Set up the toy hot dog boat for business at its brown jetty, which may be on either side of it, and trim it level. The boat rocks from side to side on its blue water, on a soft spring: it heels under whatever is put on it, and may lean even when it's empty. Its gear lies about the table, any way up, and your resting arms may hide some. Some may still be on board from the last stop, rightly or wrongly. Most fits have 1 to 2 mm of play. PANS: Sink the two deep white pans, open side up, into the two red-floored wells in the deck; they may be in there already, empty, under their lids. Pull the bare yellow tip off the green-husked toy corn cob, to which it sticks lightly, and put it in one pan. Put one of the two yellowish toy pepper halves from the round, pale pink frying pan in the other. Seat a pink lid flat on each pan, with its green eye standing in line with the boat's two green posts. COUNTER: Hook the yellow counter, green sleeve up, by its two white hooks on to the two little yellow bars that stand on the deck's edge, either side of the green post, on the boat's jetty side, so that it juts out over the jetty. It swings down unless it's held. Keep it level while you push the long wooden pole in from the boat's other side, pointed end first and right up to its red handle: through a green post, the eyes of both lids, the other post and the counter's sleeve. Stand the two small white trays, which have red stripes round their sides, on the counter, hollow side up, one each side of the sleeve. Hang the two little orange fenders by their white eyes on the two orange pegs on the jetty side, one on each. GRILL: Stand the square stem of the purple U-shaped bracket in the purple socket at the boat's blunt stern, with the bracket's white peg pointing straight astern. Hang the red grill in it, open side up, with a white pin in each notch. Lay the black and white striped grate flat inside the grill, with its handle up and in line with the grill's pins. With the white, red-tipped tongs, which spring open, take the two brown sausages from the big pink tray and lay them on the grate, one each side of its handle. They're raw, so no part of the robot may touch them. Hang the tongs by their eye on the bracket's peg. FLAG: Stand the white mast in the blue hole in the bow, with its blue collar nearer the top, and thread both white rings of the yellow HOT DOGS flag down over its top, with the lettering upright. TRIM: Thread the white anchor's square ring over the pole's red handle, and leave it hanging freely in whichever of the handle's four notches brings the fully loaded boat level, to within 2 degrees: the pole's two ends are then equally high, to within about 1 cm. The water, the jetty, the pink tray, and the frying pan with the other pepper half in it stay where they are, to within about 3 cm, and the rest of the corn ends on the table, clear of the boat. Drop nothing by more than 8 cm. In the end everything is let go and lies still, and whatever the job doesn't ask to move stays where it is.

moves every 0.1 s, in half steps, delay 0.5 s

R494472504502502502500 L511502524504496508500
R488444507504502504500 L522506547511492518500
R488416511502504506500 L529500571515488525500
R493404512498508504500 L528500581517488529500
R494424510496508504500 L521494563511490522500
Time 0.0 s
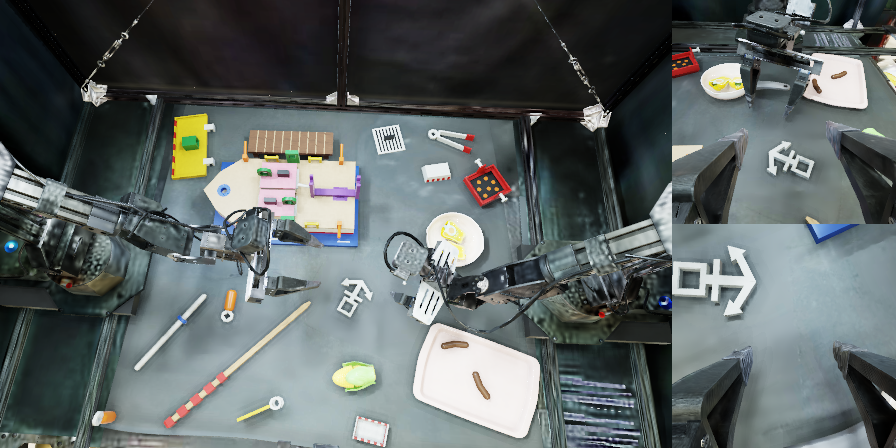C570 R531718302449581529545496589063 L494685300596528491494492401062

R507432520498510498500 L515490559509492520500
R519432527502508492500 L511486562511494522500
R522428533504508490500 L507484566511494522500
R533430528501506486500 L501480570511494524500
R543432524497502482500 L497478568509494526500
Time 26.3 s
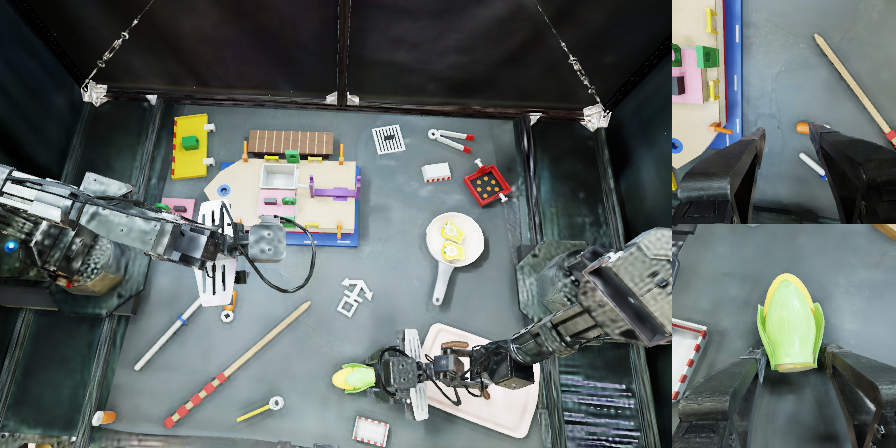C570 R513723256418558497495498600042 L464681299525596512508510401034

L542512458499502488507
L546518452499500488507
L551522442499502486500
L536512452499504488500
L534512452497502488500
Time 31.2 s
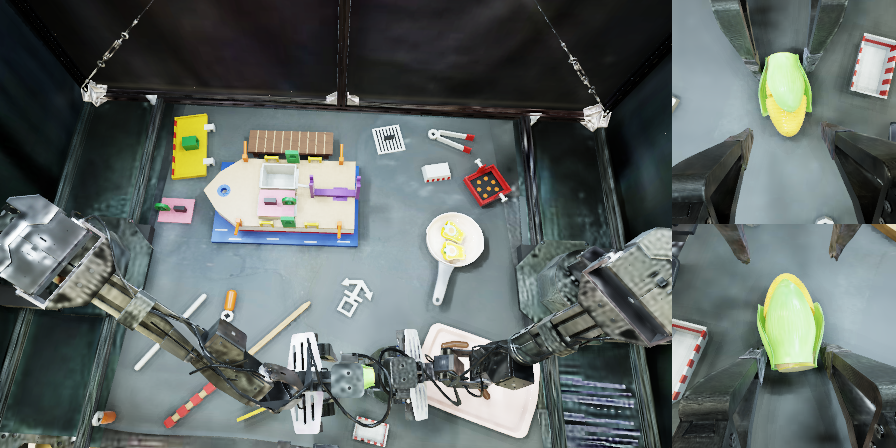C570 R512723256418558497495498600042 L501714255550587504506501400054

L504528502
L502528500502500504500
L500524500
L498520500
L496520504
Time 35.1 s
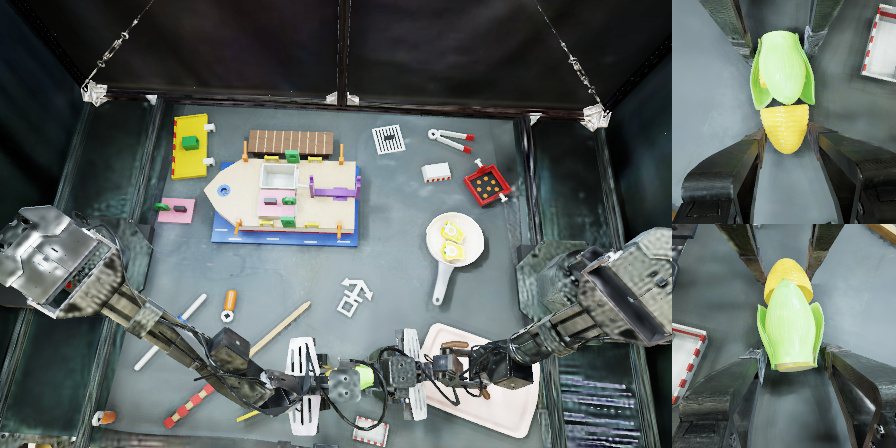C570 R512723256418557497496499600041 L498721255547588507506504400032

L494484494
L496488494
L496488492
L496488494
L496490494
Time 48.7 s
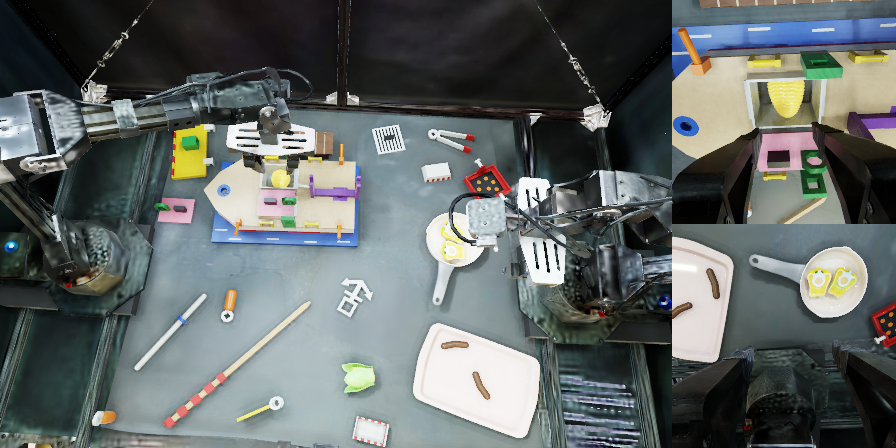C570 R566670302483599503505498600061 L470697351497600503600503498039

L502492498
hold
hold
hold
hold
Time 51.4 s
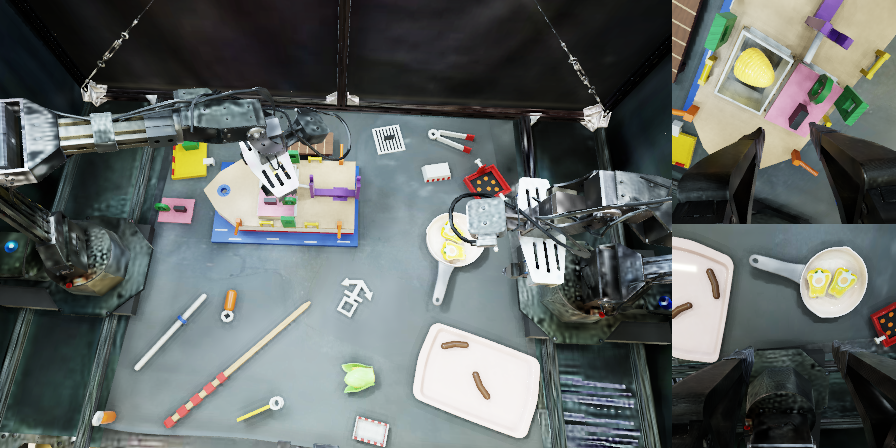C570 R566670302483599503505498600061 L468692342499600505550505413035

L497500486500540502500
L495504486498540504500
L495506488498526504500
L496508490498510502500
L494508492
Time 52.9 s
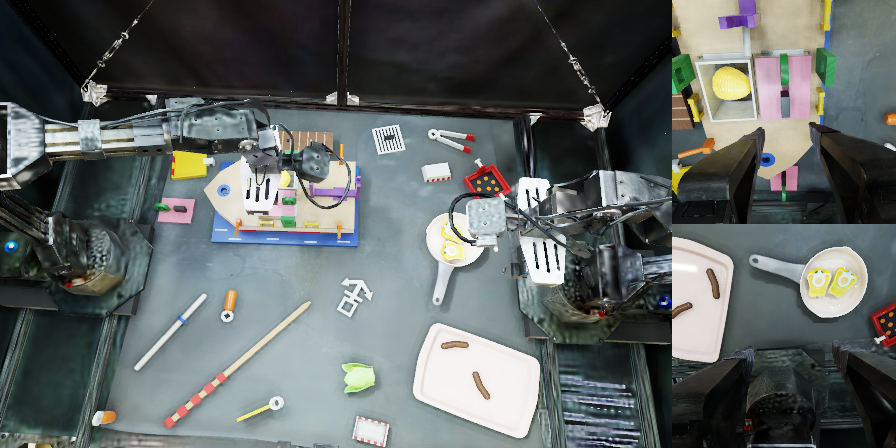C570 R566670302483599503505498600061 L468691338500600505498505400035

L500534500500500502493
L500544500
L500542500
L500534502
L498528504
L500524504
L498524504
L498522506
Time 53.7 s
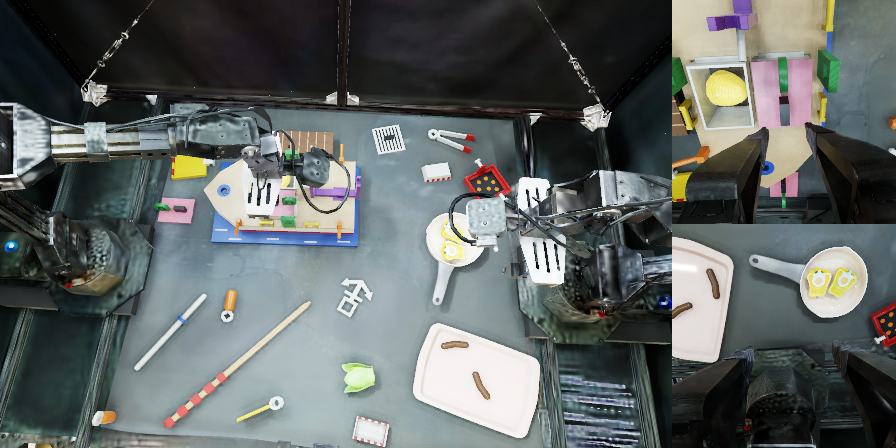C570 R566670302483599503505498600061 L468696337500600505497505400028

L496522504
L498518504
L500514502
L500510504
L500508502
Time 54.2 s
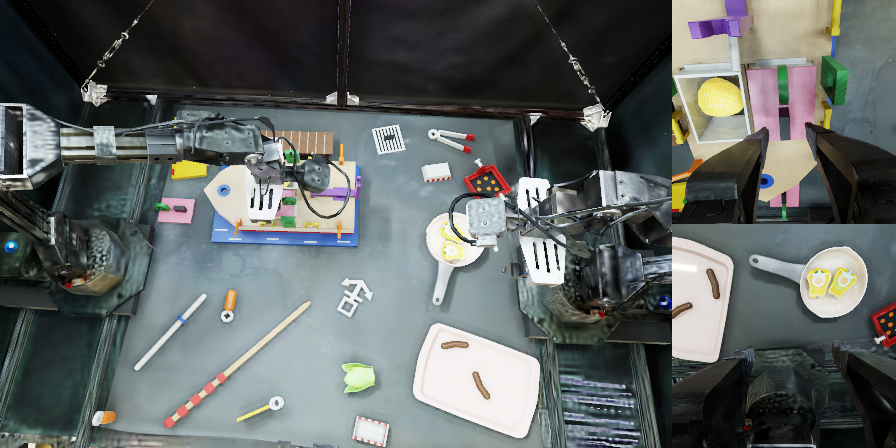C570 R566670302483599503505498600061 L468701337500600505497505400028

L498506504
L498506502
L498506504
L498506502
L498504502
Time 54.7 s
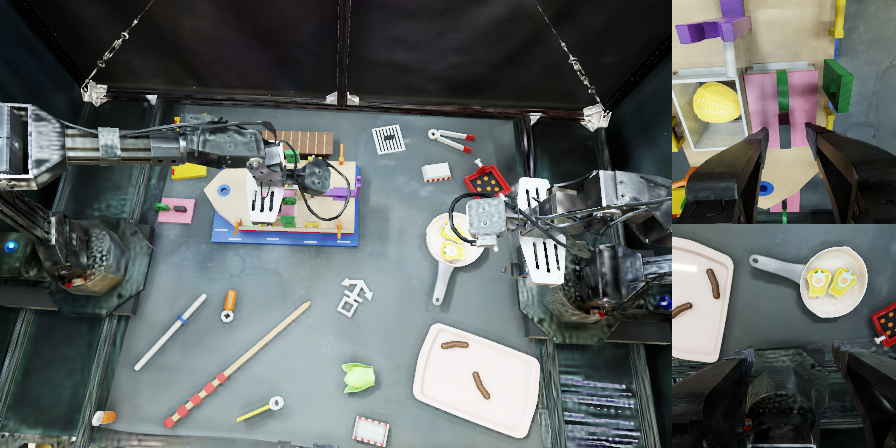C570 R566670302483599503505498600061 L468703337500600505497505400028

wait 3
L500498502502500498472
L500498502502500498472
L500500500500500498485
L500498500500500500492
L500498498500500500492
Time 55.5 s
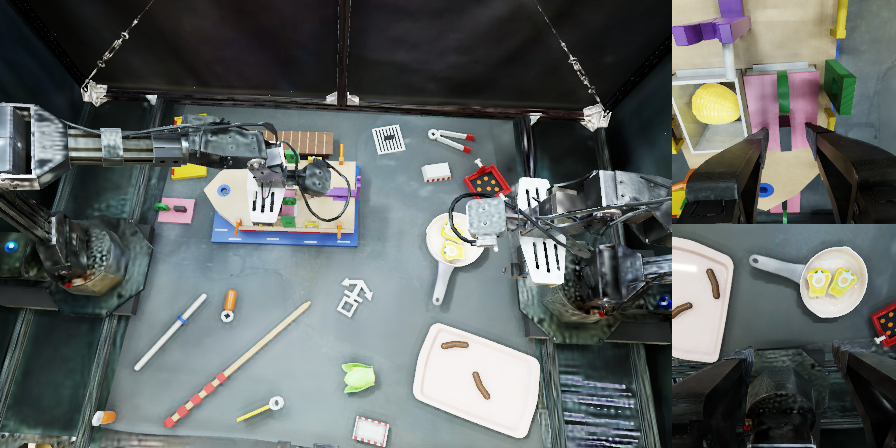C570 R566670302483599503505498600061 L468704338499600505497505400028

L500498500500500500492
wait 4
L504484500500500498492
L508470502502500496492
L508460504
L506454504
L483452519
L464454534500500498492
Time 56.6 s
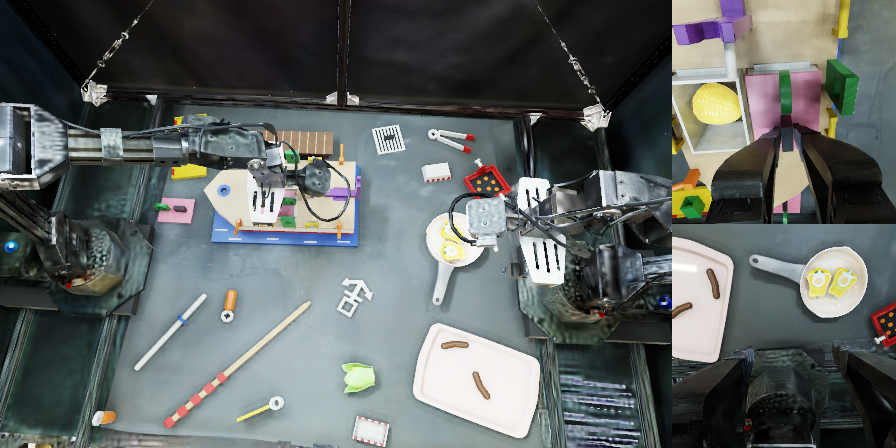C570 R566670302483599503505498600061 L467704338499600505497505400009

L469470531
L490494537
L512506537
L520512541
L522510539
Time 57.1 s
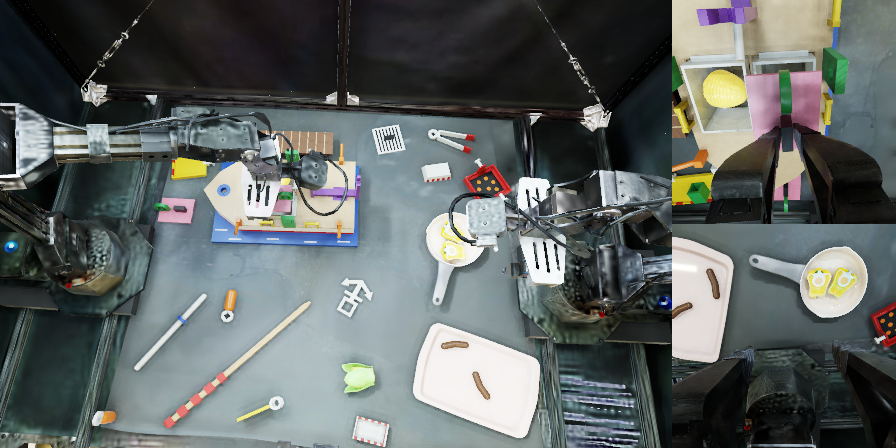C570 R566670302483599503505498600061 L466697339500600506497506400009

L519508529
L519512521
L519514515
L517514513
L515514513500502500492
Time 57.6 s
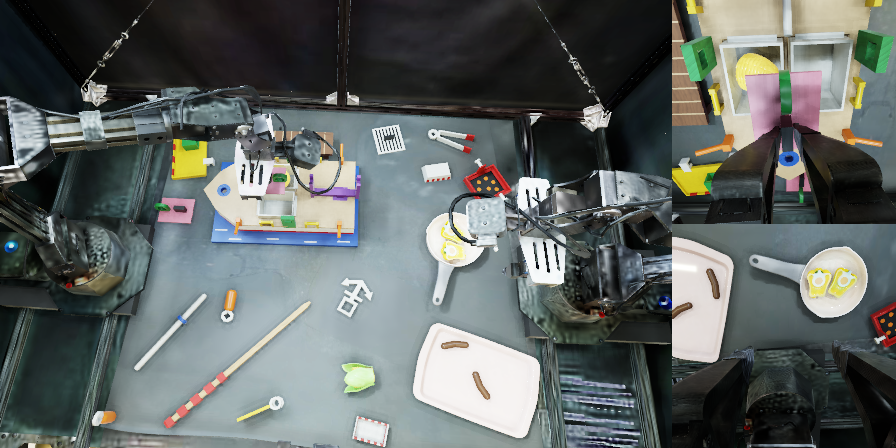C570 R566670302483599503505498600061 L464696347500600505498505400009

L515512515
L515512513
L515508511
L512506509
L508502508
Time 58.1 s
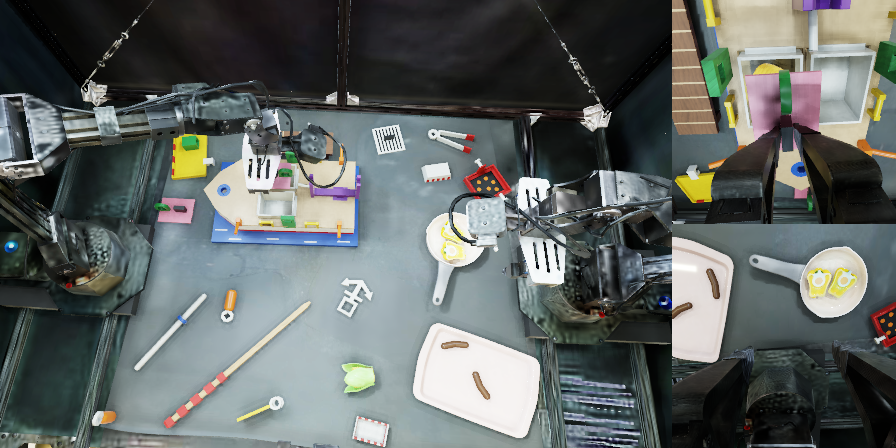C570 R566670302483599503505498600061 L466698350499600505498505400009

L508502506
L508500506
L508500506
L504500504
L504498504
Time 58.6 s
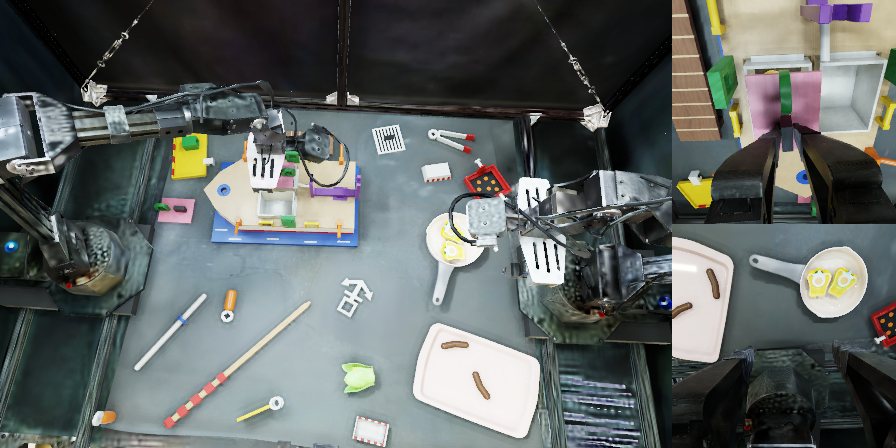C570 R566670302483599503505498600061 L467700352499600505498505400009

hold
hold
hold
hold
L496504496500500504492
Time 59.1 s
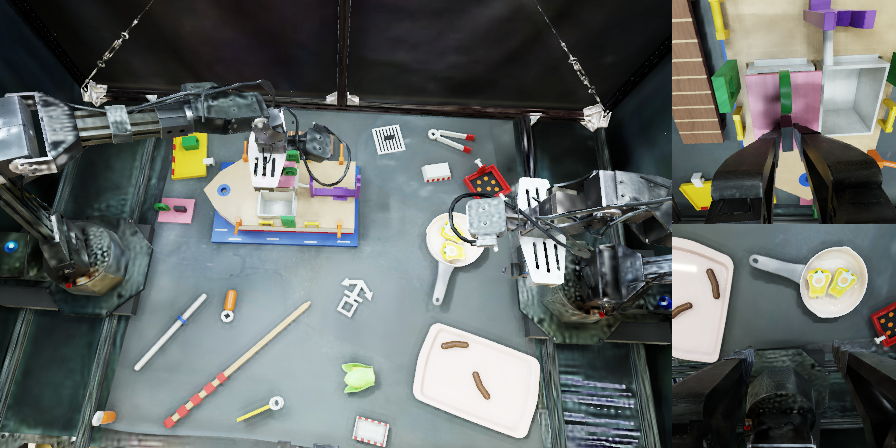C570 R566670302483599503505498600061 L468700352500600505497505400009

L492508494
L492510496
L494512496
L494514494
L494516496
L494516496
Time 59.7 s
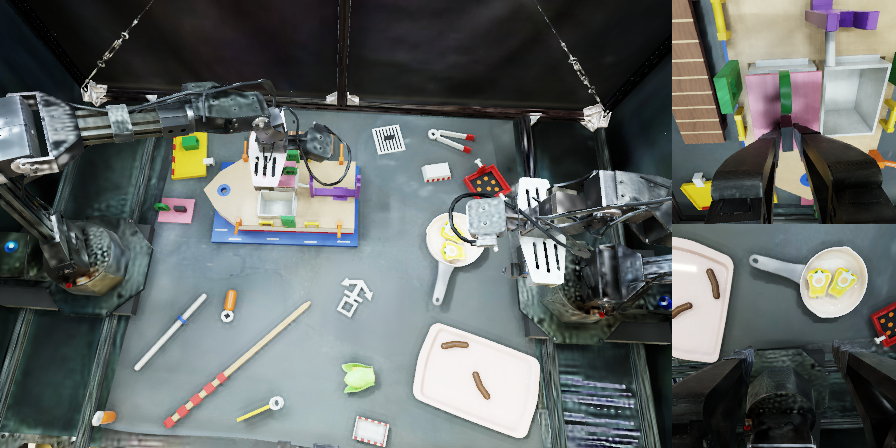C570 R566670302483599503505498600061 L468701353499600505497505400009

L494516496
L498512500498498500492
L502510502500498498492
L500508500
L498506498
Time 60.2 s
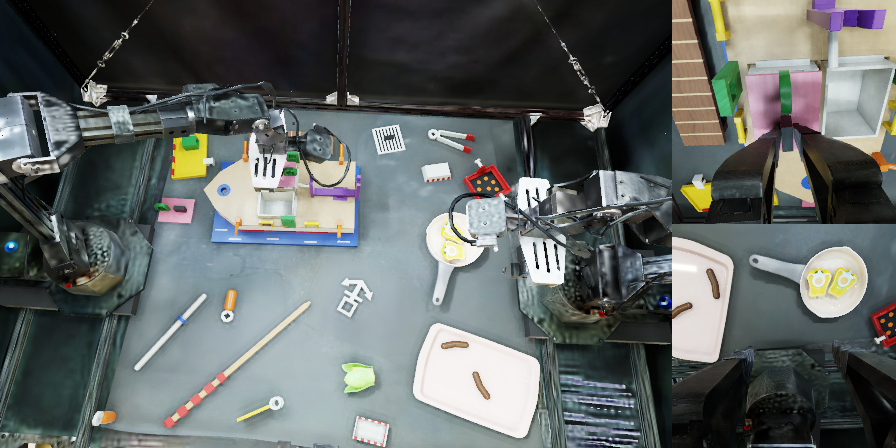C570 R566670302483599503505498600061 L468702353499600506497506400009

L496506496
L496506496
L496506496
L496506496
L498504498
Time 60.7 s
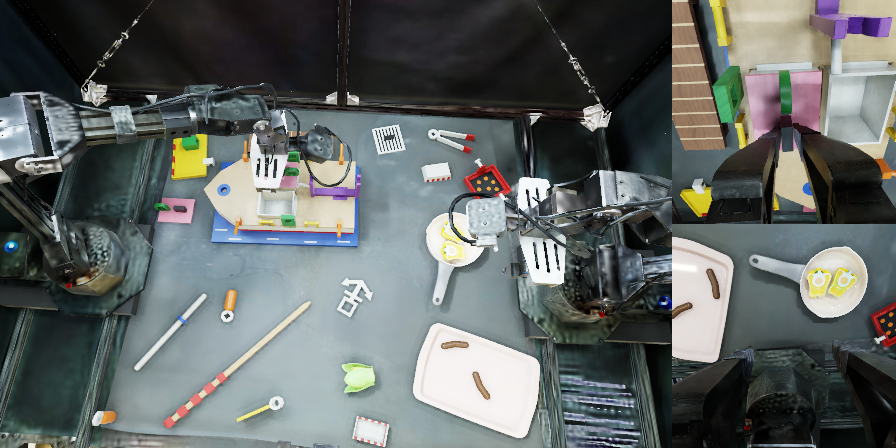C570 R566670302483599503505498600061 L469703354500600506497506400009

L500500500
hold
hold
hold
L500500500500500500515
L500500500500500500515
L500500500500500500512
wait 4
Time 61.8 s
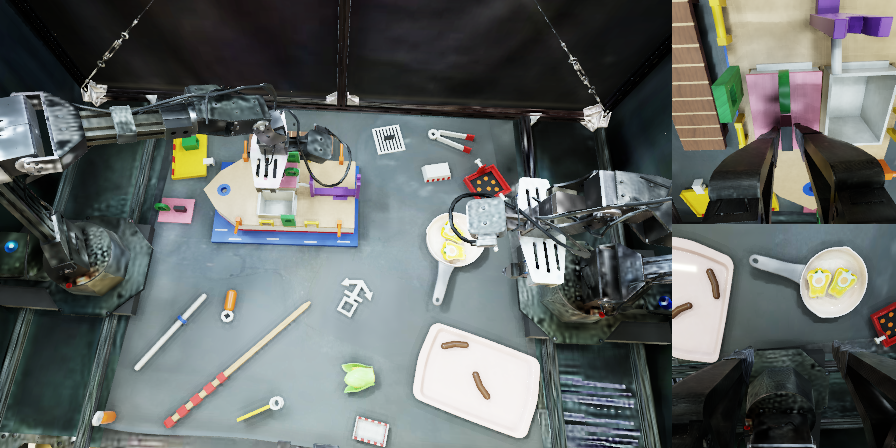C570 R566670302483599503505498600061 L469703354500600506497506400016

L500480500
L500462500
L502434498
L506408496
L506428498
L506458498502502494500
L504480498
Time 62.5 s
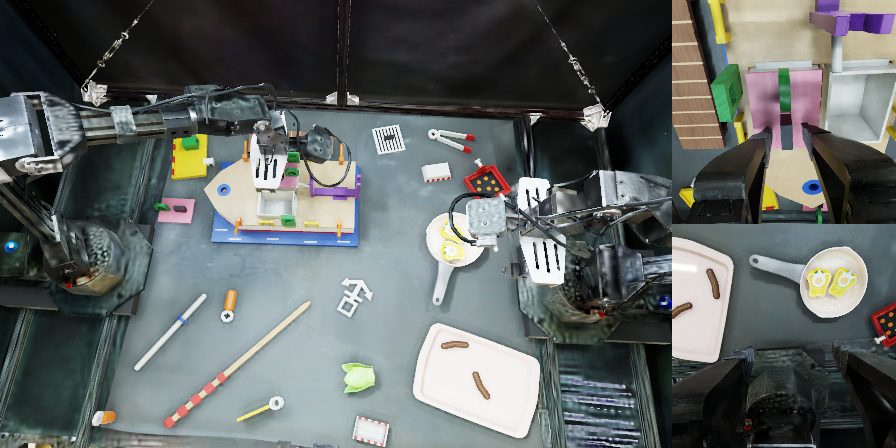C570 R566670302483599503505498600061 L468703353499600505497505400022

L506484498
L506486498
L506486498
L504488500
L504492500
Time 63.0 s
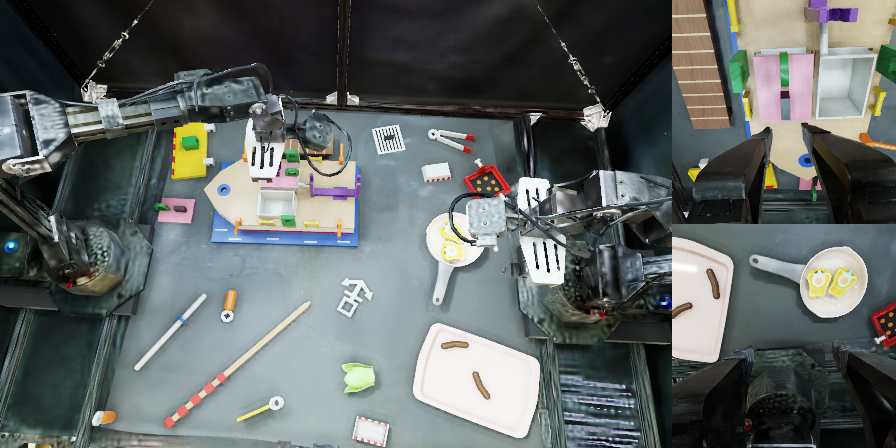C570 R566670302483599503505498600061 L468693353499600505498505400022

L504494500
hold
hold
hold
hold
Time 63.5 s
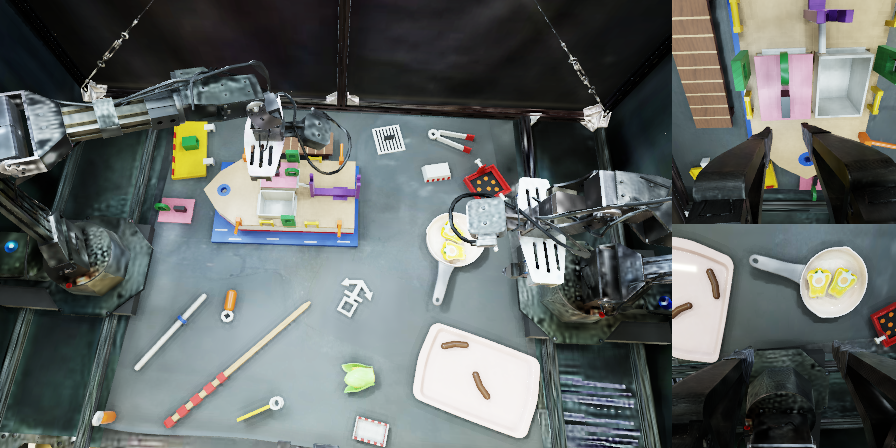C570 R566670302483599503505498600061 L468691353500600506498506400022

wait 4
R498518504504492494500 L489492474
R496536510509484488500 L478480449
R496536508509484488500 L478482451
R498534508512482489500 L472482447498502500500
R497534512514480489500 L463478446
R497536514513478487500 L459472440498498498500
R497536514513476487500 L457474434
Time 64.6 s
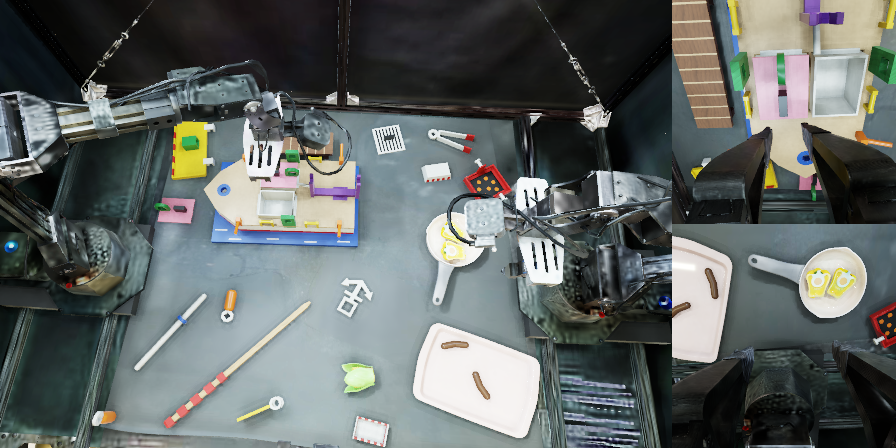C570 R566672302485599504503497600061 L468689351502600506498506400022

R499536516515476487500 L451478436498500498500
R499536516515476487500 L449480436498500498500
R498524510510482492500 L464490460
R500524508510482490500 L460496460498500500500
R500528510512478489500 L450496454
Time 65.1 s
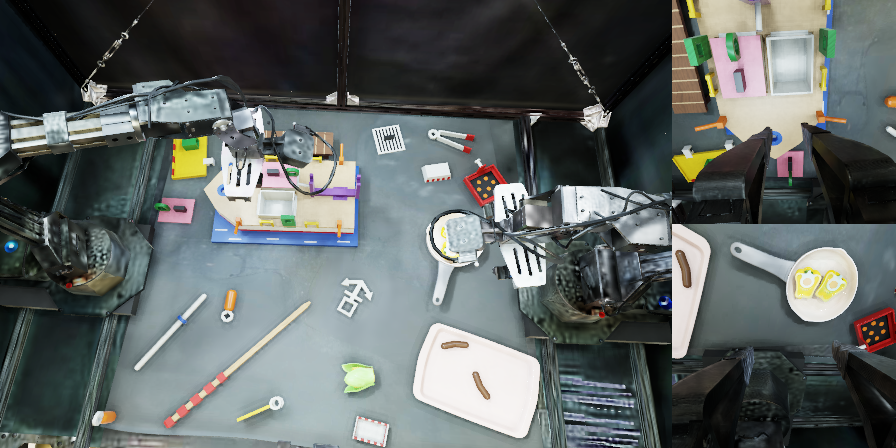C570 R565679305492599510490489599061 L462681339505600506496506400022

R501532512513476487500 L441492445496500500500
R500522508510482492500 L460498462
R500522508510482492500 L456502466496500502500
R500526510510480490500 L446504462496498502500
R501530512511476487500 L434502451496500500500
